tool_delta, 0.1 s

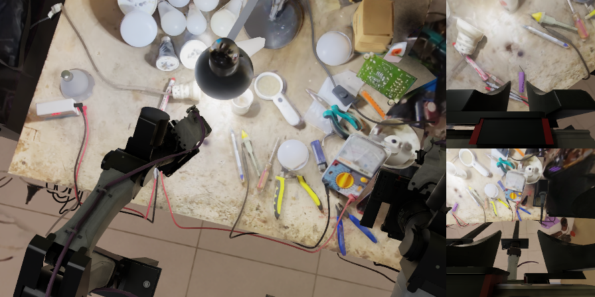R 302 839 64, 14 88 45, 96 0 -28, 87. L -100 1091 224, 48 80 35, 57 1 -82, 37. Camera 1154, 0 98 21, 100 0 0

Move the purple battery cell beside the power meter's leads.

R500500500 L469507522498495498499
